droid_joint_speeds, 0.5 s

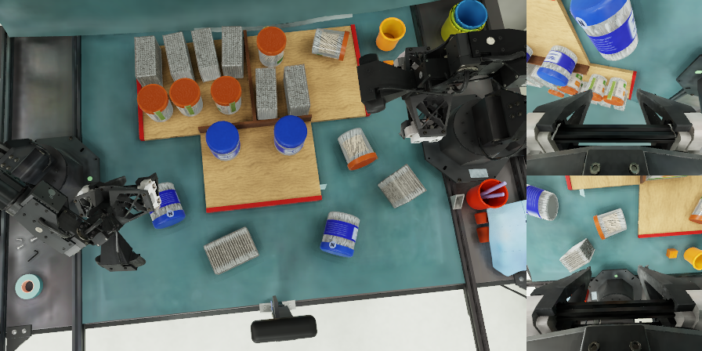R joints -2 -31 32 0 86 0, 6 -258 229, 1 7 -100, 100 -2 0, 67. L joints -45 -14 48 37 77 27, -43 253 128, 59 -24 -77, 6 97 -25, 66. Camera -236 12 930, 21 -1 -98, -10 -99 -1

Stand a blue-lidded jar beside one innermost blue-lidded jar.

[0.00, 0.00, 0.00, 0.00, 0.00, 0.00, 0.00, -0.20, 0.49, -0.36, -0.15, 0.05, -0.89, 0.00]
